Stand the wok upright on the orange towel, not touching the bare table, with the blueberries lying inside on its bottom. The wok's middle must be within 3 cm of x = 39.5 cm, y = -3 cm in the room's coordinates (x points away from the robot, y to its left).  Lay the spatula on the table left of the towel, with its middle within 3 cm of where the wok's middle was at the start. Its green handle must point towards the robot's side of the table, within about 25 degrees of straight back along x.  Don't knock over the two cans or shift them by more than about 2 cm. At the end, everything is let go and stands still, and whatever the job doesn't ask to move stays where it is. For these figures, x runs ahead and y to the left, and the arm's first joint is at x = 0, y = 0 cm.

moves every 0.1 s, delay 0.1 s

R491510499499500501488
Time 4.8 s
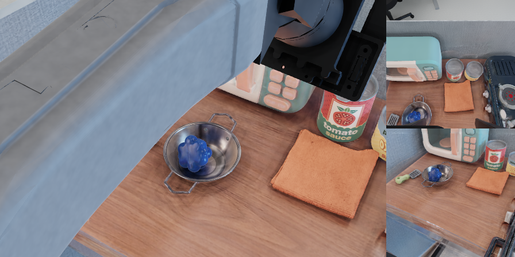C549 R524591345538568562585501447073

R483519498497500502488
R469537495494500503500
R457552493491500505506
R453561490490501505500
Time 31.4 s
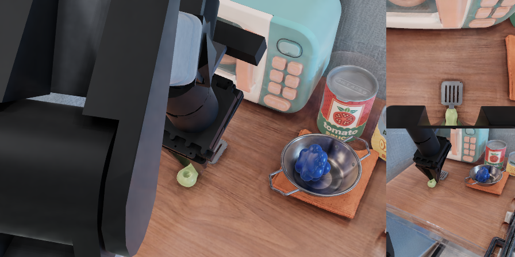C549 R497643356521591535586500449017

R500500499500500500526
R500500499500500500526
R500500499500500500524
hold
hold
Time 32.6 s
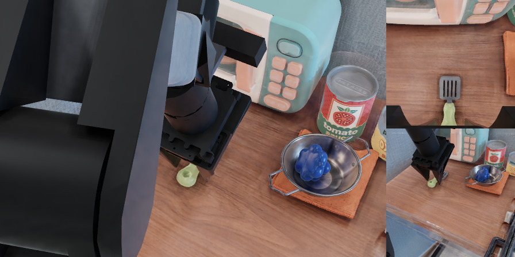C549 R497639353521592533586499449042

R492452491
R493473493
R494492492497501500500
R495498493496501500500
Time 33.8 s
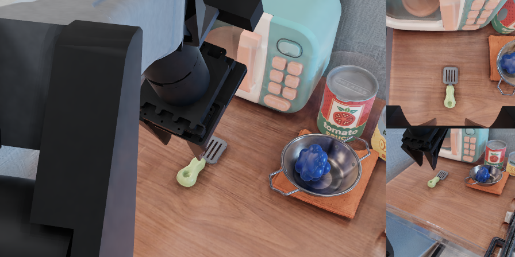C549 R495627351521591534586499449042

hold
hold
hold
hold
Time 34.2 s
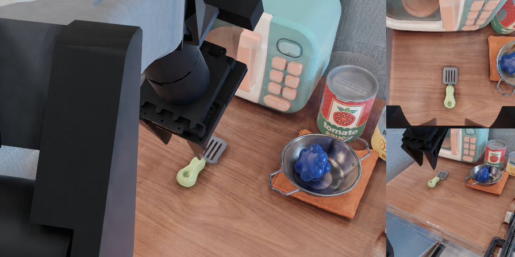C549 R495627351521591534586499449042

hold
hold
hold
hold
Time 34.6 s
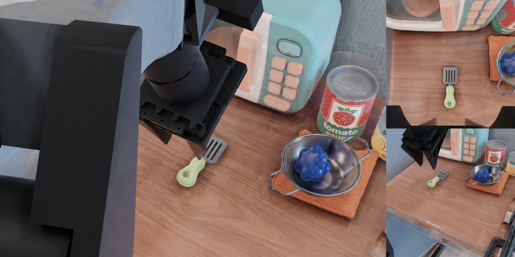C549 R495627351521591534586499449042

hold
hold
hold
hold
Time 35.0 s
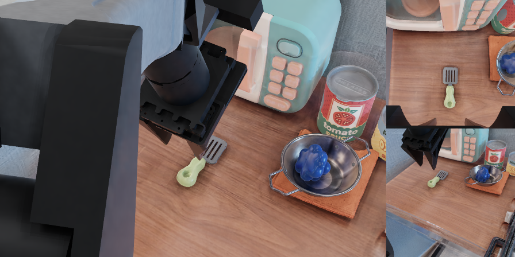C549 R495627351521591534586499449042

done
